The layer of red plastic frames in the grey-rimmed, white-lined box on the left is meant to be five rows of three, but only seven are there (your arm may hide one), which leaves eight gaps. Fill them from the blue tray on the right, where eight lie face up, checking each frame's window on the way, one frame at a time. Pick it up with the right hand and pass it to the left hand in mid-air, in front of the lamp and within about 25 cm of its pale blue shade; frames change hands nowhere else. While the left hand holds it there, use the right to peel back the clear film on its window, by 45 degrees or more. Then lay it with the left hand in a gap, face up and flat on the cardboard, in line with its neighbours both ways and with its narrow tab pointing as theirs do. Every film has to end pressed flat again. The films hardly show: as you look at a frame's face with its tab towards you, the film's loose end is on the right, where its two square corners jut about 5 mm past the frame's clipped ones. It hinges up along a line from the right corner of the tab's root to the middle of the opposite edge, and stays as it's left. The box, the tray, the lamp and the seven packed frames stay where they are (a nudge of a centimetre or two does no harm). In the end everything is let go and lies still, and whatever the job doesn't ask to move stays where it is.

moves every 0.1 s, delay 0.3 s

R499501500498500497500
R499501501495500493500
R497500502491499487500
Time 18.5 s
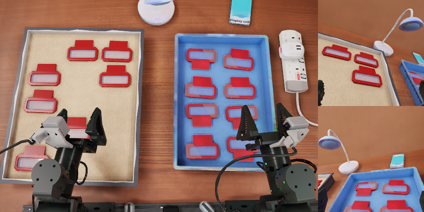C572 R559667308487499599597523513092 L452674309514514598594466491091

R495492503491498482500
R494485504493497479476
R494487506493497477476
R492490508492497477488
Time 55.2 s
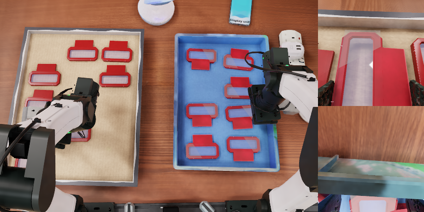C572 R571717317500600497507497400064 L413708304422563500501501600070

R500502498
R500502497
R500502497
R500502497
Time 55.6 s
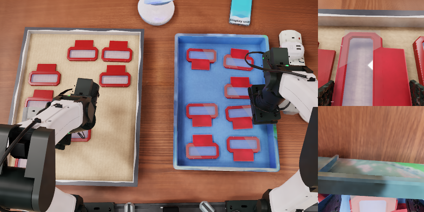C572 R571717317500600497507497400063 L413708304423564500501502600070

R500502497
R500502497
R500502497500501500468 L500499501500500500514
R500502497500501500468 L500499501500500500507
R500502494498500500485
R500502494498500499486
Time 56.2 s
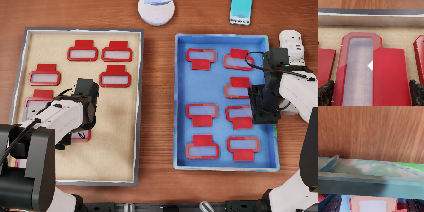C572 R571718318500600498507498400055 L413709304423564499501502600071

R500502494498500499486
R500502495498500499486
R500502495
R500492503503500499490 L500492506504500499500
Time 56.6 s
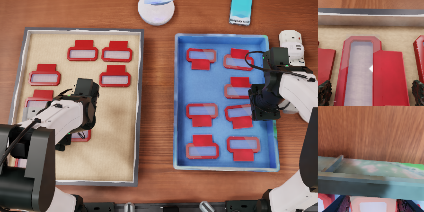C572 R571718318500600499507499400045 L413709304423564499501503600077

R501482510507501499490 L501484511508500499500
R501472512508500499490 L501477512509500499500
R501462514509500499490 L501472513509500499500
R498448517509497500490 L501467510506500499500
R496438523510494501490 L501463508505500499500
R492442527512490502490 L502468509505504500500
R487452527513487503490 L503474510505508501500
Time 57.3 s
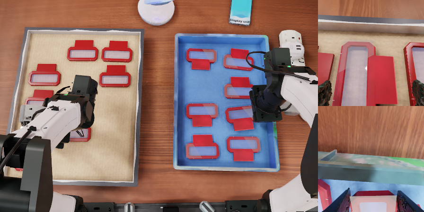C572 R571714316500600497507497400045 L414704305423564502502498600077

R480466523511485503490 L507482508501516503500
R475473522510484503490 L510487507499521505500
R471474523510484504490 L514491503496526507515
R468475524510484504490 L516492501493527509515
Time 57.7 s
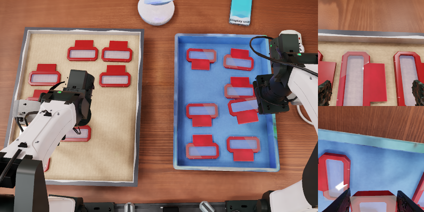C572 R569702319499600500514501401045 L414696307424565507505495600077

R463476525509484504490 L520490502493527510507
R458478525508484504490 L523490504494527510500
R456480526507486504490 L525490505495526510500
R455481525507487504490 L527490504495524510500
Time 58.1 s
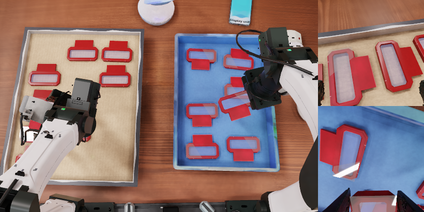C572 R561698324495600505529506405045 L420694309427562527531496595091

R465483521506490503490 L520492503496518509500
R464482520506490503490 L522491504497517508500
R461481522506490503490 L527490505498518508500
R464482521506491503490 L525490504499516506500
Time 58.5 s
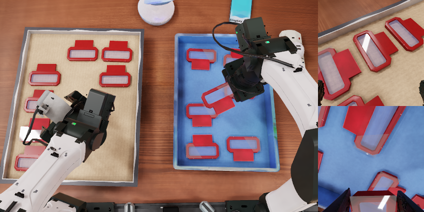C572 R548696329491599508543511410045 L430692312432559544556502583091

R463482521506491503490 L528489506500516506500
R461481521506490504490 L533487508500518506500
R464482520507491504490 L531487508501516505500
R463482519507490504490 L533485510501516505500
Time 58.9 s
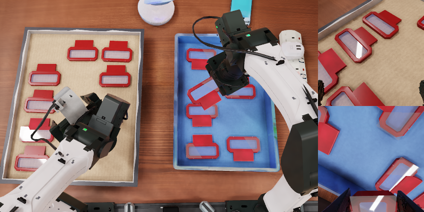C572 R538694333489599508551513415045 L439691314439558554570509570091

R463482519507490503490 L538482513502517505500
R466482518506490503490 L535482513502515504500
R467483516506489503490 L536484513501516505500
R468483517507489504490 L539484513501518505500
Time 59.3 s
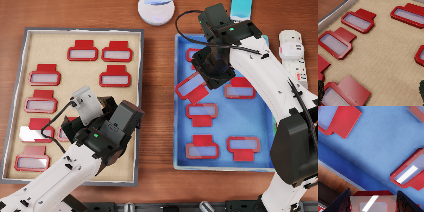C572 R528692337486599510558516420045 L449690315448557563582514555091

R470483515507490504490 L536485512500516505500
R471483513506489504490 L538486511499518505500
R471483514507488504490 L543487512499520505500
R475484513507489504490 L537488509499518504500
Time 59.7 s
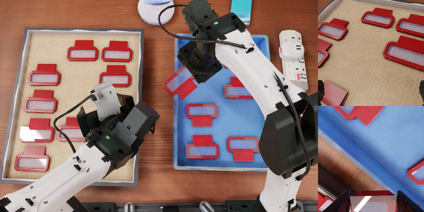C572 R520691341484598511564519426045 L461687318458555572590517540091

R475485511507488504490 L538489509497520505500
R475484512507487504490 L542489510497522505500
R476484512508485504490 L546488510497526505500
R478485510508485504490 L545489509496528506500
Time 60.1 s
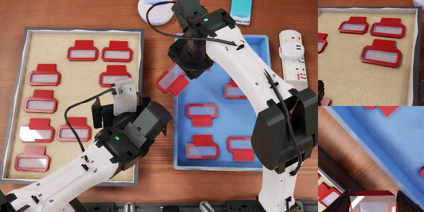C572 R514690343481597512570522433045 L472684321469554578595522523091

R483486508507488504490 L541490507496529507500
R485485508507490504490 L540490506496530507500
R486486508506493503490 L536492505496531507500
R487486508506495503490 L533492505496531506500
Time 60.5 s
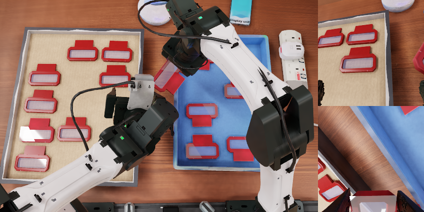C572 R509689345478597513578525443045 L485682324487555582596528497091

R488486508506496503490 L529495509497530505500
R489486507505497503490 L527497513497530504500
R491488506504498503490 L523501515498524503500
R494493504503499502490 L521505513498518502500
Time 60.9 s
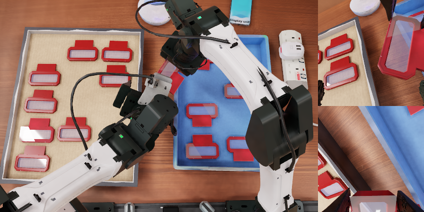C572 R508689346477596514580527446045 L492682325503559581590534472091

R497497501 L519503512499512500500
L516499511500508498500
L513496512501506497500
L512495511501504497500
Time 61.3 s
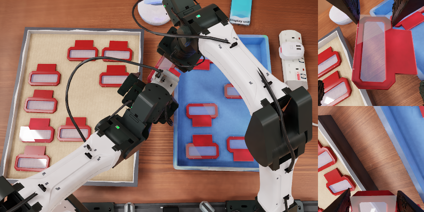C572 R506686347474595517580531449045 L496685328516562577581536454091

L511496511501503497500
L511496511501502497500
L509495510501502497500
L509493509502502497500
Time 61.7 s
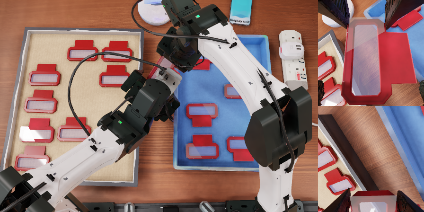C572 R505686347474595517580531449045 L498688330519563576579537450091

L508491508502502496500
L508491507502501496500
L508491506501501497500
L508492505501501497500
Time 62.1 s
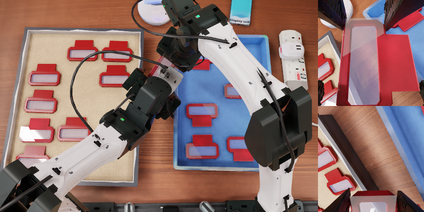C572 R505686347474595517580531449045 L499689332519563575578537450091

L508492505501501497500
L507492504501502497500
L506494503501501497500
L504496502
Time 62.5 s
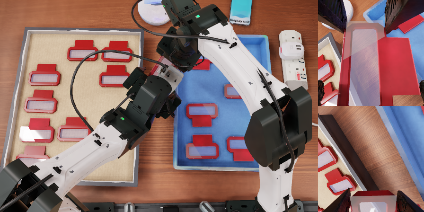C572 R505686347474595517580531449045 L499689333519562576578537450091

L502497501
L501498501
hold
hold
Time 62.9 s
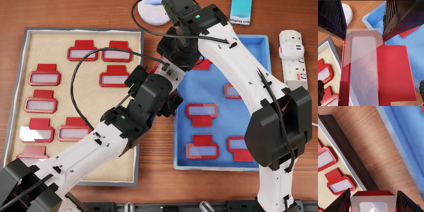C572 R505686347474595517580531449045 L500687333521562576578536449091

hold
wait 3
L500500500500500500464
L500500500500500500464
L499499501500499500484
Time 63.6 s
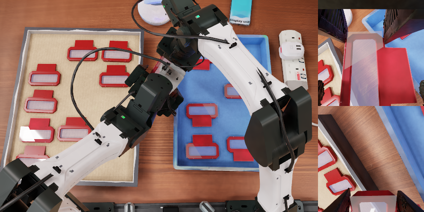C572 R505686347474595517580531449045 L501687333522561576579535449091

L498499501500499501486
L498499501500499501486
L498499501500499500486
R502499500499499499519 L498499501
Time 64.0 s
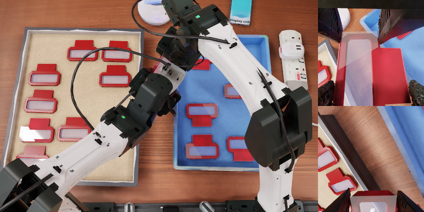C572 R505686348473595517580532449045 L501687333523562575578534448070

R504499502499499499519 L498499501
R507494511501499500514 L498499501
R510490522
R512489526503500505500 L498501500496504498490
R514495529504501508500 L499501499493510495490
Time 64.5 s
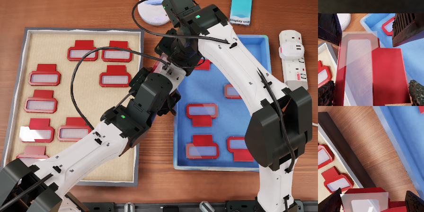C572 R506686346475596515581529449063 L501687333523561575578534448070

R512502518503500514500 L501500500489516491490
R508502508504499520500 L507497498488522488490
R509498492503499523500 L510494497487526486490
R509489486505499525500 L512494496487528485490
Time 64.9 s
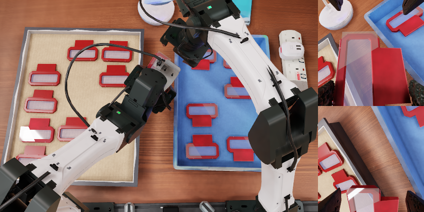C572 R509681352470593520579536450064 L497688335523565572579531447070

R510483483505498526500 L513496495486529484490
R510485481504498527500 L513499494486530484490
R507490482503498527500 L513499493486531483490
R504494481502498526500 L513495494488530482490
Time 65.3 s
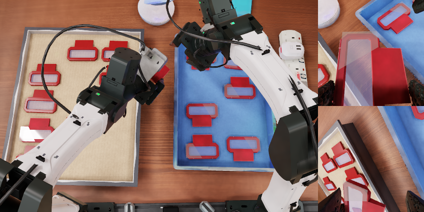C572 R513681350451583527568556453064 L494687337540571558573513433070

R500496486499498519500 L515493493494524485490
R498498487499499519500 L516492492495523484490
R496498491501499519500 L514492490493523485490
R498500490499500517500 L511494494494520486490
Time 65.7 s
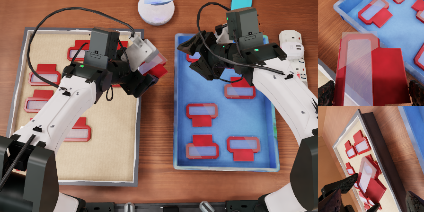C572 R515678345432565533552575459064 L493688338558574534559491420070

R499501492497500514500 L512494495496519486490
R499501495497500513500 L513493493497518486490
R501500498497500509500 L515493492499515488490
R503501500496500506500 L516494491501512490490
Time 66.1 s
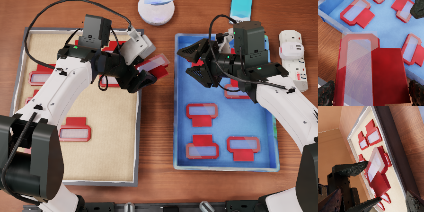C572 R514678342422551535539585464064 L493687337569571517546476414070

R503499502498500504500 L517494490502510492490
R504499503 L516495491501508493490
R504500503 L514497491500507494490
R504500504 L513497491500506494490
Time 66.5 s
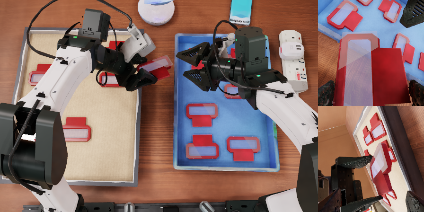C572 R513678340418546534533587463064 L495686337574567508536472411070

R503501503 L512498492499506494490
R502502502 L511498492499506495490
R500503501 L512498492499506495490
R500504501 L510498493500505495490
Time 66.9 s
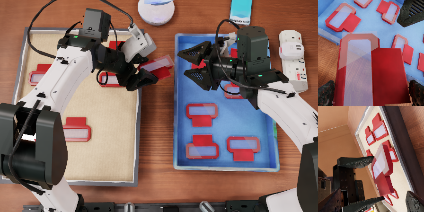C572 R513677341417544535531587463064 L495686337574566508534472410070

R500504501 L506498495500503496490
R500505501 L503499497
R500505501 L501501498
R500504501 L500502499
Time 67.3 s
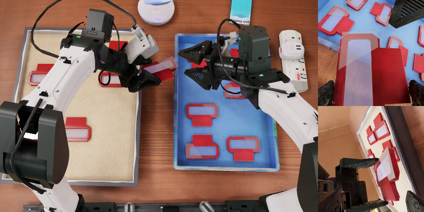C572 R513676341417543535530588463064 L498685335577564505530471409070

R500503500 L500503499
L499503499
L499503499
L499503498
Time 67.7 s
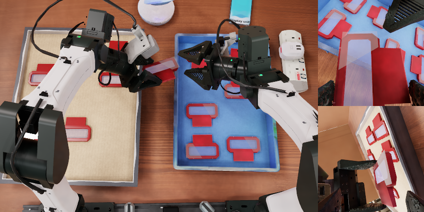C572 R513677341417544535530588462064 L498685335578562504528470409070

L499503498
L499503498
L499502499
hold
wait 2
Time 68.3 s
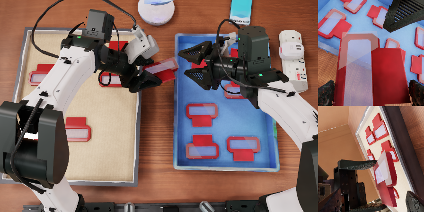C572 R513677341417544534530587462064 L498685335578562504528470409070

R501501501500500500512 L503501498500501501490
R501501501500501500512 L506501496
R502501501500501500506 L508501495500502501490
R502500501 L507501495500502501490
R503499502 L506500497500502501490
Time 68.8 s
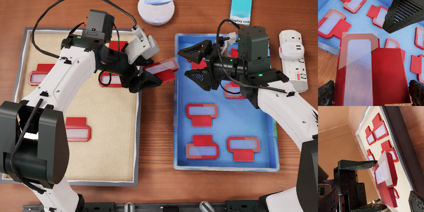C572 R513678341417544534530587462072 L499685334578562503528470409070

R503499502 L506499497
R502499502 L505499497500501501490
R501499501 L503499499
hold
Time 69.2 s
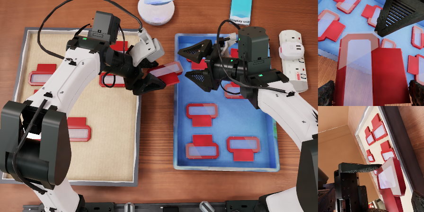C572 R514678341417544535530587462075 L501685332578562501525470408070

R501499501
hold
hold
hold
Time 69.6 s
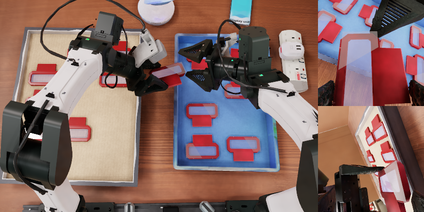C572 R514678341417544535530587462075 L503685332578562500524470408070

hold
hold
hold
hold
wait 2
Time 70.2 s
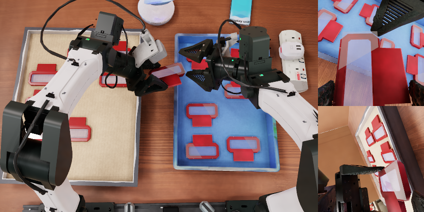C572 R514678341417544535530587462075 L502686332578563500524470408070

hold
R500499500500500500466 L500498501
R500498500500500500466 L500498501
R499497501501500500483
R498496501
R498496501
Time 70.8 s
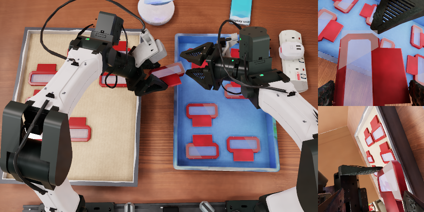C572 R515679341418545535530587460050 L502686332578563500525470408070

R498496500
R498496498501499500487
R498495497501499500487
R502492494501500500481
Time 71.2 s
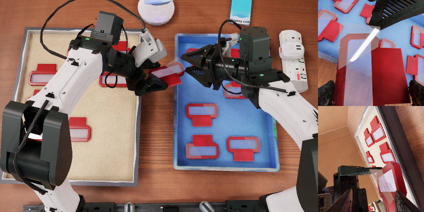C572 R515679341418544535530587461042 L502685332578563500525470408070

R505489492501500500487
R505488491501500500484
R506489492502500500490
R501492490500504497500
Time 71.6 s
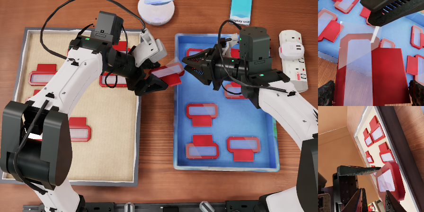C572 R515678340418545535530586460017 L502685332578563500525470408070

R496494486497508494500
R490496482495515489500
R485499480493519486500
R493503487494517489500
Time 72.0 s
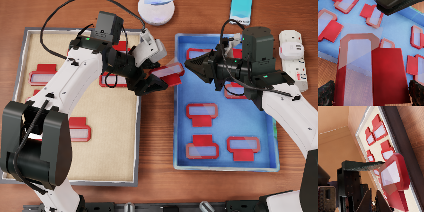C572 R515675339420546537531586461005 L502685332578563500525470408070

R504506498494519489500
R509509503493520488500
R502508507496516491500
R495500513501511495500
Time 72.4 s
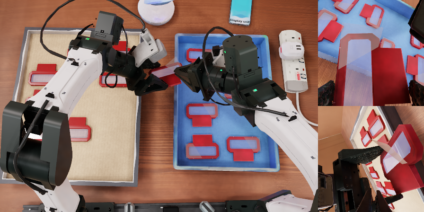C572 R510673333428555542536581454005 L502685332578563500525470408070

R494499516502508498500
R493504514500506498500
R493507510499504498500
R493505509499503499500
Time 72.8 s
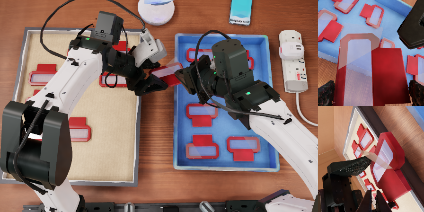C572 R510676333438563547537576446005 L502685332578563500525470408070

R493503509
R492502509
R492503508
R494502506
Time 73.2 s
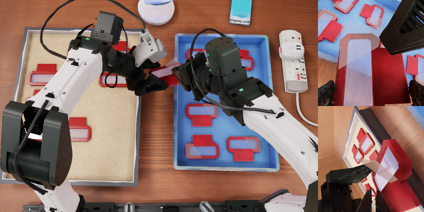C572 R508678336440564548536575445005 L502685332578563500525470408070

R496501504
R497499503
R497499503
R497499503
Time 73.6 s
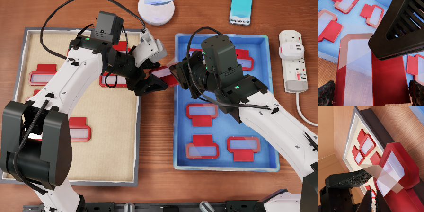C572 R507679337440564548536575445005 L502685332578563500525470408070

R497499503
R498500503
R500500502
hold
hold
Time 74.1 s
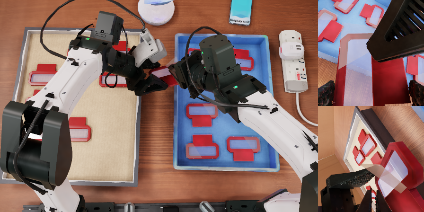C572 R506679338441564549536575445005 L502685332578563500525470408070

hold
R504500503500501500527
R508500506500502500527
R516500511500505500513
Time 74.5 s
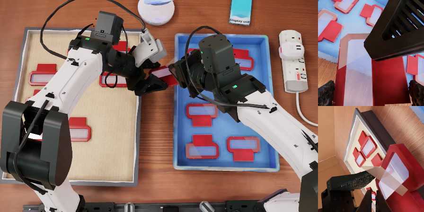C572 R506679338441564549535575444005 L502685332578563500525470408070

R523500514500507500500
R522500514500506500500
R518501511500505500500
R513501507500504500500
